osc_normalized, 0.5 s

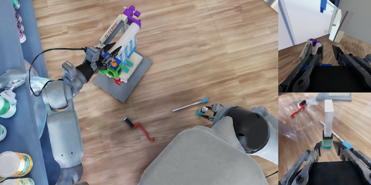R 78 -394 41, 64 30 -71, 42 -91 0, 38. L 499 -228 475, 3 -97 -22, -98 -8 21, 30. Camera 116 44 1433, 19 -20 -96, -72 -69 0

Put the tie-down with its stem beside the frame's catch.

[0.002, 0.000, -0.002, -0.002, -0.002, 0.003, 1.00, 0.000, 0.000, 0.000, 0.000, 0.000, 0.000, 0.41]
